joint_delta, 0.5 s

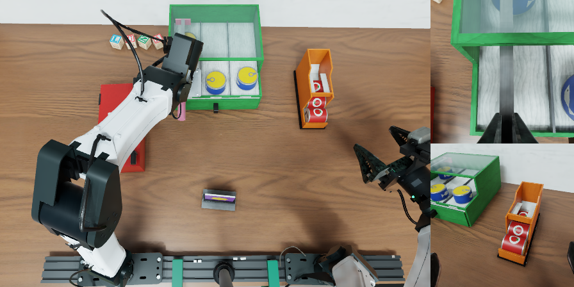R joints -48 60 36 -23 -69 -44, 268 -317 236, 86 42 -28, 44 -90 1, 94. L joints -23 109 83 -30 -14 -18, 467 112 136, 58 3 -82, 3 -100 -1, 10. Camera 72 39 785, 32 -2 -95, 0 -100 3

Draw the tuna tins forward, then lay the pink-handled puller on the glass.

R500500500500500500499 L501501501501520501490
